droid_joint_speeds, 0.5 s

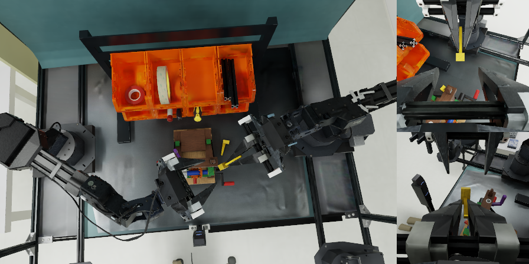R joints 15 -30 29 17 26 -17, -126 -101 377, -35 85 -40, 92 38 0, 4. L joints -35 8 -11 63 62 -74, -152 -32 385, 37 -85 -38, -92 -40 0, 55. Camera -198 -10 1043, 22 -1 -98, -8 -100 0

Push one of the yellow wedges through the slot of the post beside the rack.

[0.00, 0.00, 0.00, 0.01, 0.00, -0.01, 1.00, 0.06, 0.06, -0.03, -0.01, -0.09, 0.01, 0.28]
